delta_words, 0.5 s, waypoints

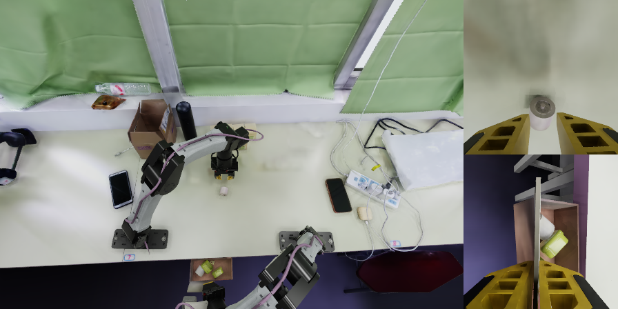R -72 946 -17, -37 76 53, -3 -59 81, 4. L -18 907 377, 0 97 -25, 100 0 0, 22. Camera 967, 1 88 47, 100 -1 0

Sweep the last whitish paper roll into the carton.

R right 0 tipaway 0 close 4 L left 2 up 1 near 4 tipnear 1 tipleft 1 open 1
